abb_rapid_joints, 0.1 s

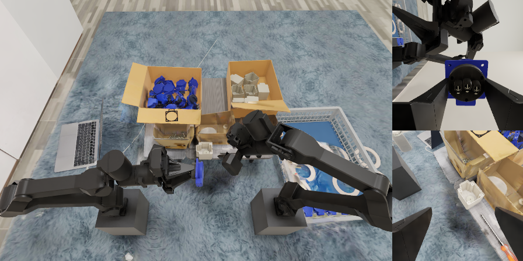R joints 53 52 49 -43 -5 -4, 151 -85 184, 34 60 -72, 86 -51 -1, 75. L joints -80 29 23 12 8 -91, 23 30 285, 4 -100 8, 0 8 100, 38. Camera -197 15 822, 55 0 -84, 0 -100 0
T_ROB_R: MoveAbsJ [53.1,52.3,49.0,-43.5,-4.9,-4.2], vmax, fine, tool0;
T_ROB_R: g_MoveTo 75.3;
T_ROB_L: MoveAbsJ [-80.4,29.5,22.7,11.6,7.7,-90.8], vmax, fine, tool0;
T_ROB_L: g_MoveTo 38.4;

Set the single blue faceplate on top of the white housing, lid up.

T_ROB_R: MoveAbsJ [55.3,43.9,44.8,-39.5,-8.3,-5.5], vmax, fine, tool0;
T_ROB_R: g_MoveTo 76.0;
T_ROB_L: g_MoveTo 30.7;
